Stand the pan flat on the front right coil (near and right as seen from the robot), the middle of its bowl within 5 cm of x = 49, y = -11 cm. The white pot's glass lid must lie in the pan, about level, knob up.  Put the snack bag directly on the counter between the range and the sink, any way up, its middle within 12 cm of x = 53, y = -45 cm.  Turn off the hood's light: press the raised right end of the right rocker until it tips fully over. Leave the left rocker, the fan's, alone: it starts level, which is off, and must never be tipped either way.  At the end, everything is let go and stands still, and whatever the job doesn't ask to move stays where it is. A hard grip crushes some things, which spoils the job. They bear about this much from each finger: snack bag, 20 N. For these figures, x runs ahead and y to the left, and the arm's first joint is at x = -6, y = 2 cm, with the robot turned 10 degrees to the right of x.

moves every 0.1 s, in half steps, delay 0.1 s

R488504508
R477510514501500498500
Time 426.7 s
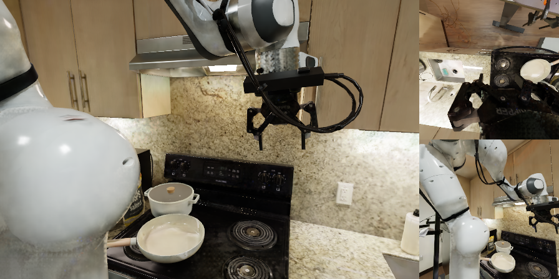C512 R542534373514599506407511534088e450436290

R444524535500502494500
R417536554502504490500
R384548576504506484500
R365554585504506480500
R356556586505506478495
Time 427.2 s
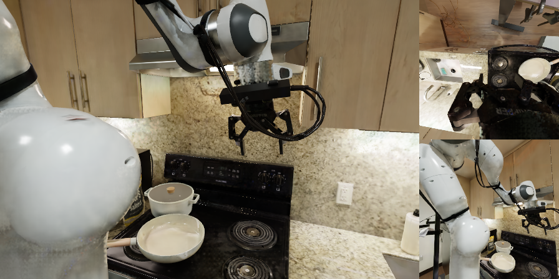C512 R530540382517598505407514535088e448436291

R355556585505506478495
R357556584505506478495
R361558585505508478500
R364560589504508480500
R364564593506508481500
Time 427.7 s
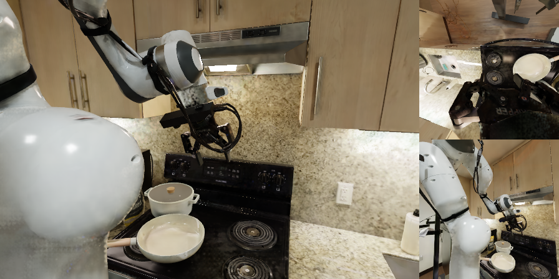C512 R502551398530595506411526537082e444436296

R364566598505506483500
R364566604507506483500
R365566613508506486495
R368568616507506488495
R369570617508506490495
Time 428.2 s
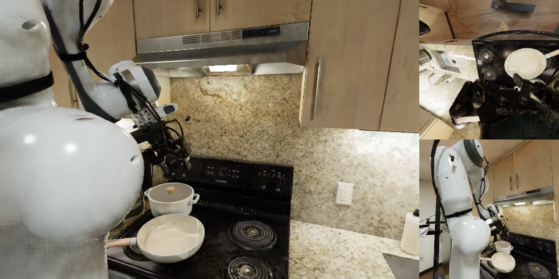C512 R474563414542590509415536540079e446436312

R371572620510506491500
R367576623514504493500
R365582624516504493500
R363584623519500495500
R364586625521498496500
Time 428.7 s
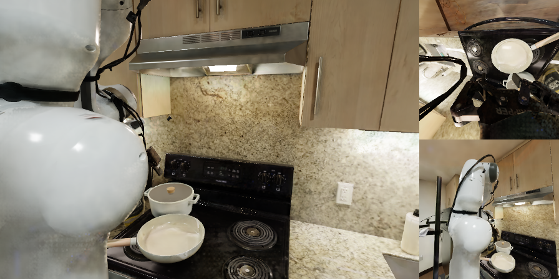C512 R449574433548586518417537542076e456442338

R369588628528494496500
R373590629532492496500
R379592630538488498500
R380592632543486500500
R387590633549482503500
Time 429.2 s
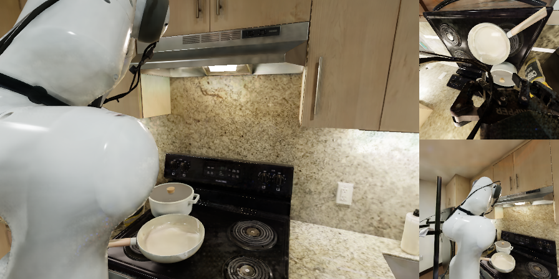C512 R423589453546580538414529541076e453459362

R389588632554478505500
R392586631557474508500
R390586630558472511500
R393582622554472511500
R397578618552472511500
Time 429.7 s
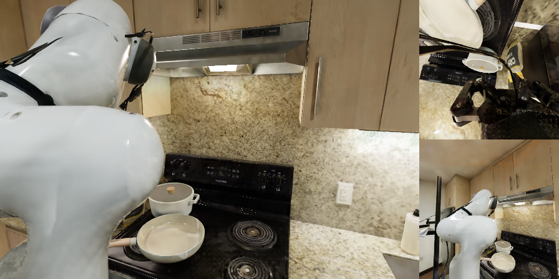C512 R403604474534563570407513533076e443478375

R412566602544476509500
R428554589538482507500
R448536569528488505500
R462522556523492503500
R477508540516496502500
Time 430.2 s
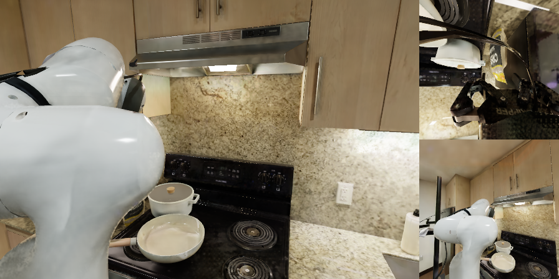C512 R389616488520546586402502521076e435497381

R487498527513498501500
R494494519509498499500
R497492514507498499500
R497494512507500499500
R498494510507500499500
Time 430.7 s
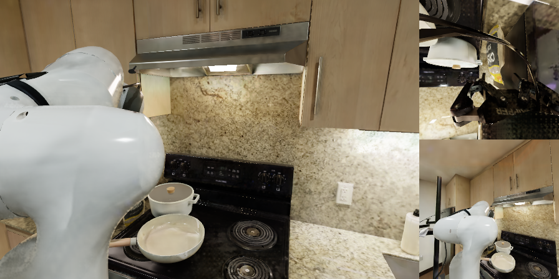C512 R387617492518543588402500520076e433501382

R497496507
R498500504
hold
hold
hold
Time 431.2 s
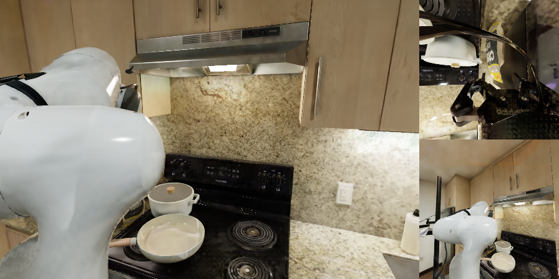C512 R386616492518541590402500520076e432502381

hold
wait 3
R500504511500498500488
R502510522500496500488
R502522546500494500490
R503536566500492500500
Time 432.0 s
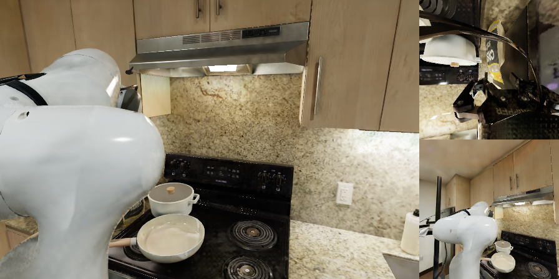C512 R386616494518539590402500519064e432504382

R502548583500490500500
R501554591500488500500
R501554591498488499500
R501552587499488497500
R503540572499492497500
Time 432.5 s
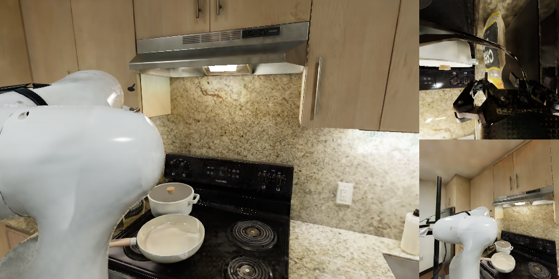C512 R387622507513537592401499515064e432517383

R502530559499494497500
R501520544
R497510533
R497506527
R499506523
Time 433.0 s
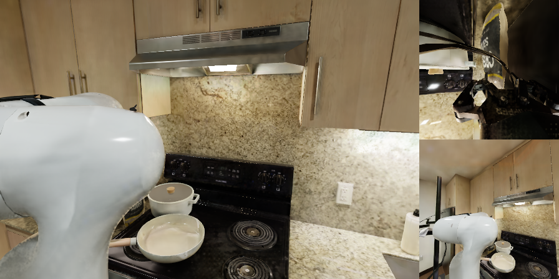C512 R389626516511536593401499512064e432531382

R501506520
R503508519
R503508519
R506508518494500500500
R505508513494500500500
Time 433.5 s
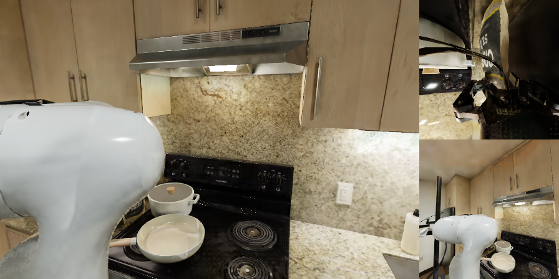C512 R389626519510535593401500511064e432536380

R505508509
R503508503494500500495
R501506503494500500495
R502506501494500500500
R502506501493500501500
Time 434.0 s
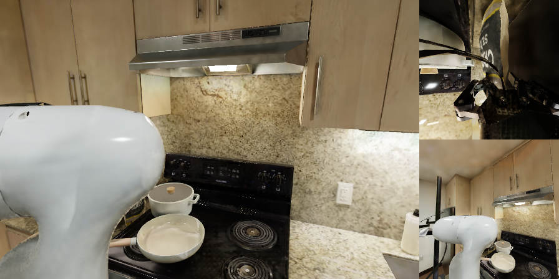C512 R389626520510535593401500511059e431540379

R503506499
R504506500
R504506500
R505506498
R503506497
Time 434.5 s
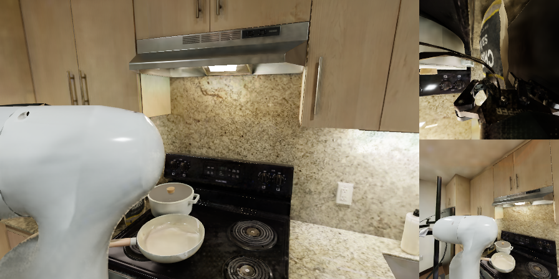C512 R389626521510537592401500511059e432541379

R503506497
R503506497
R503506497
R503506497
R503506497
R502506496
R502506496
R502504496
R502504496
R501504498
R501504498
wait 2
R502498496497500501500
R500494494495500502500
R502482490488500504500
R504472484480500507500
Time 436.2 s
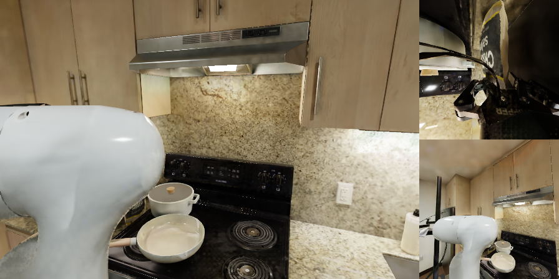C512 R390627520510539592401499511059e432540379

R503462482475500509500
R502452479473498508500
R495444481475498509500
R490438483475496509500
R486436486477496508500
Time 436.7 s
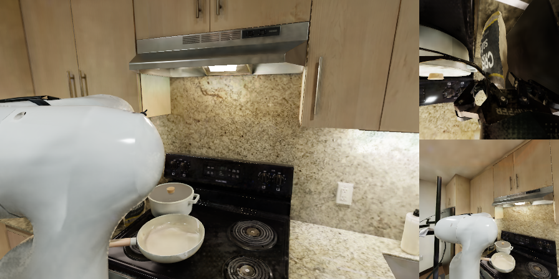C512 R391626517508554584401495513059e438530383

R486436488477496508500
R489436491478498506500
R492438494480498507500
R494438500480498507500
R495438502480498507500
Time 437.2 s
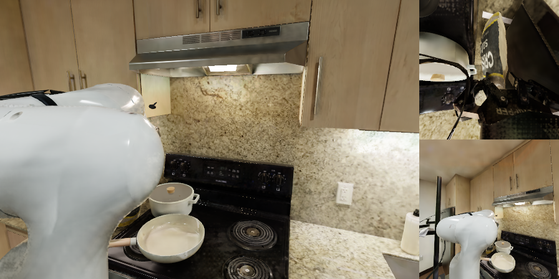C512 R390620514504568573401490514059e443522385

R496438505478498506500
R498438506478498506500
R498434506481498505500
R501430503484500502500
R502424501490500498500
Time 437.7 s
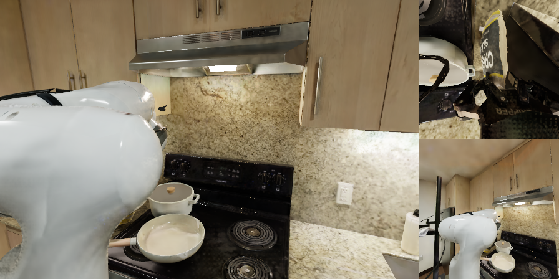C512 R388614514496578562402484514059e448519386

R503418497495500496500
R503422497499502493500
R506426496499502491500
R510438498499502491500
R510448498501502492500
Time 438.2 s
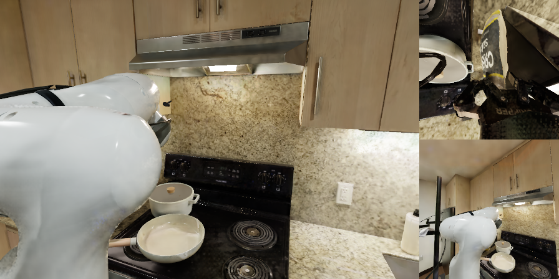C512 R387606513494580559403482514059e451513386

R512458498501504492500
R513466501501504492500
R512468503501504492500
R511468505500504494500
R512468507502504494500
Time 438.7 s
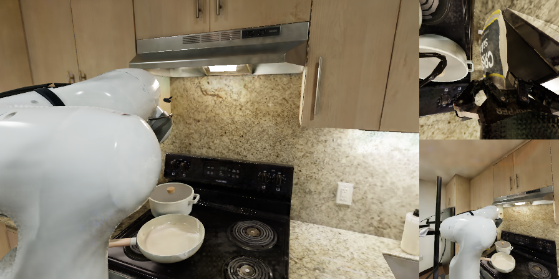C512 R387604512494581559402483513059e451510386

R512466507503504493500
R510468506503504493500
R507478505502504494500
R502488501
hold
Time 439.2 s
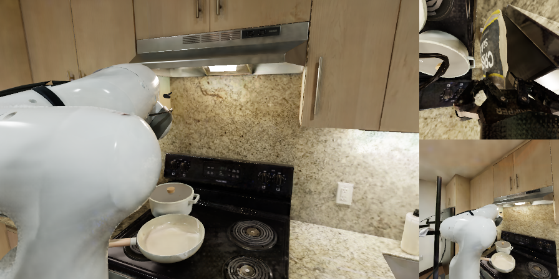C512 R389599513497580559402486514059e451507386

R498508499
R499508502
R499506502
R498502504
R498498506
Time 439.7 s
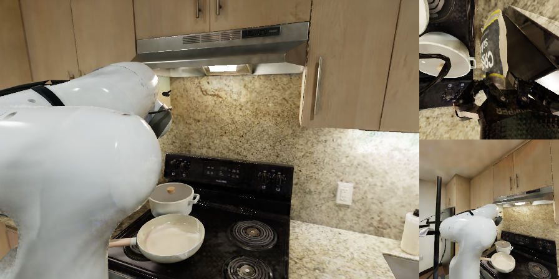C512 R389600512498581559402487516059e451507385

R498496506
R498496506
R498496506
R498498506
R498498506
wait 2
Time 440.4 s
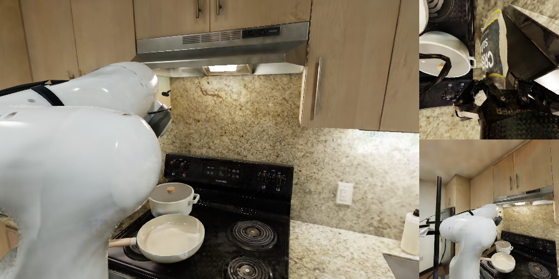C512 R389599513498580560402486516059e451507385

hold
R500504500
R498504499
R498496495
R498490490
R498472478
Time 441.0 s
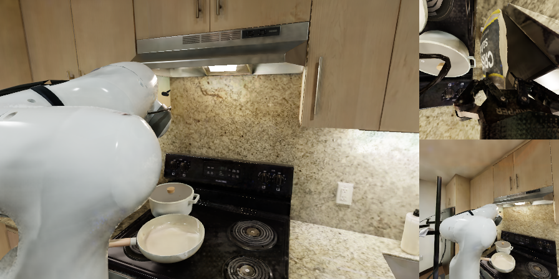C512 R389599513498580560402486515059e451506385

R501452466
R503424445
R509404426
R520390409
R531384394494502498500
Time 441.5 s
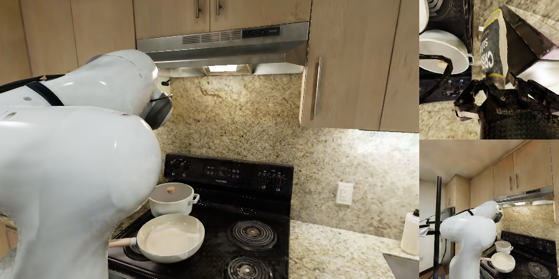C512 R386590510497579561402484515059e452498384

R555396382494506498500
R575408375494512498500
R610436375493518495500
R634458374493524495500
R659478377494530498500
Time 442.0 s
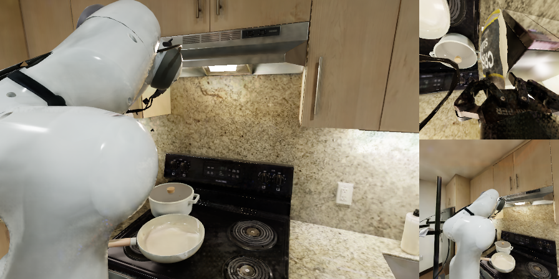C512 R396572497501579561404484522059e460475374

R671488380494532498500
R678494383497534497500
R677492387498534495500
R673490390500534496500
R668488392500534496500
